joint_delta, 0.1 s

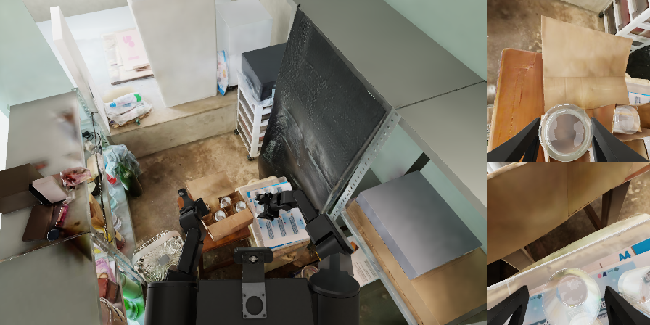R joints -37 18 40 -54 -15 62 26, 471 -75 -3, 8 64 -77, 99 -14 -1, 67. L joints 8 -8 -14 109 16 41 -67, 442 199 123, 68 -4 -73, 31 -89 34, 44. Camera -110 39 1289, 55 -3 -84, -3 -100 2

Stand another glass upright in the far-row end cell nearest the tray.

R499500503504508498488501 L505489508489510490505489
